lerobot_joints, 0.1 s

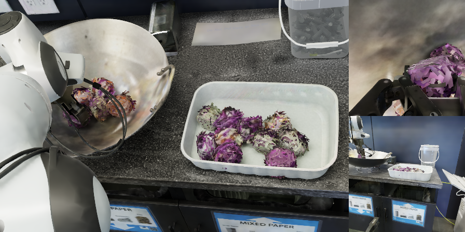R joints 13 42 16 -83 -16 131 67, 686 328 130, 13 6 -99, 54 83 12, 50. Camera 158 -196 873, 56 29 -78, 20 -96 -21
{"j1.pos": 13.4, "j2.pos": 41.7, "j3.pos": 15.7, "j4.pos": -82.8, "j5.pos": -15.6, "j6.pos": 131.0, "j7.pos": 67.1, "grip.pos": 57}

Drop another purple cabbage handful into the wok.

{"j1.pos": 14.6, "j2.pos": 48.2, "j3.pos": 15.5, "j4.pos": -73.4, "j5.pos": -15.6, "j6.pos": 128.0, "j7.pos": 66.8, "grip.pos": 19}
